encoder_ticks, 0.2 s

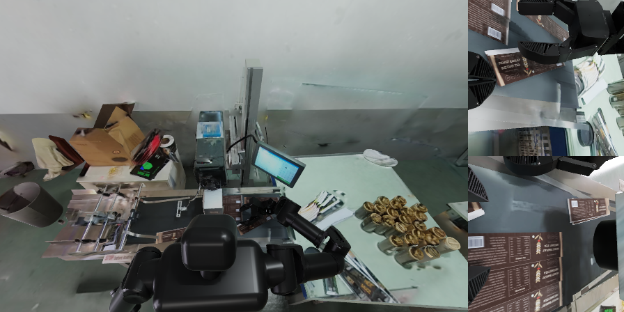R joints -21 -64 43 -115 -27 17 51, 352 -129 55, 1 77 -64, 100 -2 -1, 74. L joints 12 33 -44 -139 -23 36 -34, 249 -77 53, 31 -79 -53, -94 -18 -28, 0. Camera -125 -53 1174, 65 -4 -76, -4 -100 2
1807,1316,2540,745,1746,2239,2631,74,2180,2425,1544,470,1784,2460,1662,0

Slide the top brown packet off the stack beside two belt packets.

1823,1296,2534,740,1737,2219,2628,75,2192,2436,1552,459,1786,2451,1669,0
